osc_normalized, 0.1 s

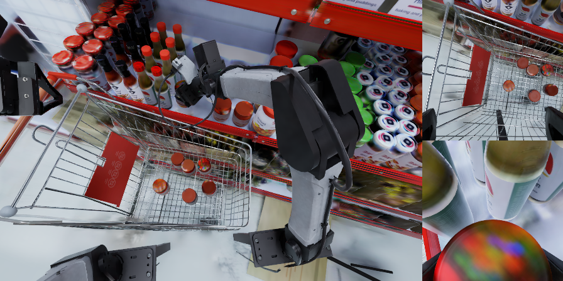R 499 25 68, 50 53 -69, 74 -67 3, 65. L 275 265 319, 49 -1 -87, -5 -100 -1, 87. Camera 56 6 562, 44 -10 -89, -11 -99 5

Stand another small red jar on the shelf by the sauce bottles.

[-0.001, 0.002, -0.029, 0.005, 0.000, -0.003, 0.18, 0.000, 0.000, 0.000, 0.000, 0.000, 0.000, -0.76]
